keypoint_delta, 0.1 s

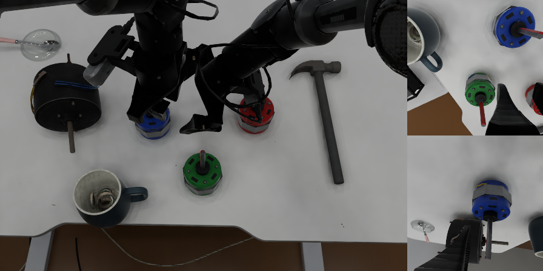R -29 570 357, -59 81 3, 13 13 -98, 98. L -61 522 324, 4 100 2, 44 -4 90, 34. Camera 685, 1 89 45, 100 -1 0

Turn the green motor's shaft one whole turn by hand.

R532492479501497508506507501 L511499482502501501492500496
